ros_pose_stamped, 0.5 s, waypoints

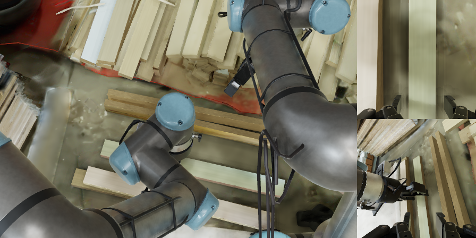R 389 -237 186, -33 67 -66, 57 -42 -71, 42. L 307 -80 21, 1 0 -100, 87 -49 0, 68. Camera -106 28 1263, 39 -11 -92, -27 -96 0
right_pose: {position: {x: 0.3890, y: -0.2367, z: 0.1857}, orientation: {x: -0.842, y: -0.351, z: 0.025, w: 0.409}}
right_gripper: {position: 0.0423}
left_pose: {position: {x: 0.3071, y: -0.0801, z: 0.0212}, orientation: {x: 0.863, y: 0.506, z: 0.003, w: 0.000}}
left_gripper: {position: 0.0685}

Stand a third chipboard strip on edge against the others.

left_pose: {position: {x: 0.3056, y: -0.0807, z: 0.0176}, orientation: {x: 0.863, y: 0.506, z: 0.003, w: 0.000}}
left_gripper: {position: 0.0269}
